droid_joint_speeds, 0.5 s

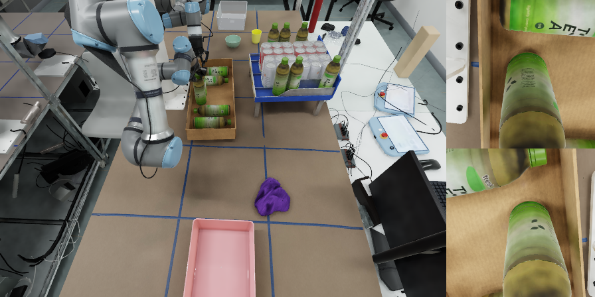R joints 12 -73 129 -75 97 184, 218 -63 205, 7 46 -88, -99 14 0, 44. L joints -11 -119 -123 -102 -95 -183, 216 5 206, 6 -46 -89, 99 14 0, 43. Camera 436 -1129 1015, -5 58 -81, 100 5 -3

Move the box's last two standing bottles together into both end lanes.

[0.24, 0.23, 0.30, -0.58, 0.17, 0.03, 0.95, -0.20, -0.13, -0.35, 0.50, -0.14, -0.05, 0.96]
